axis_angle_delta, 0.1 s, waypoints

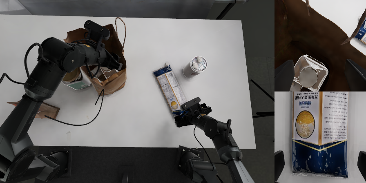R 219 -282 51, 27 12 -96, 42 -91 0, 99. L 412 49 243, 38 -33 -87, -50 -86 11, 63. Camera 194 -42 747, 17 -2 -99, 1 -100 2

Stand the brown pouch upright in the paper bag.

right position: 0.0 -0.1 0.0; rotation: 0.03 0.19 0.98 0.4; gripper: 10.0
left position: -4.0 1.0 4.0; rotation: -0.17 -0.16 0.97 15.5; gripper: 6.4
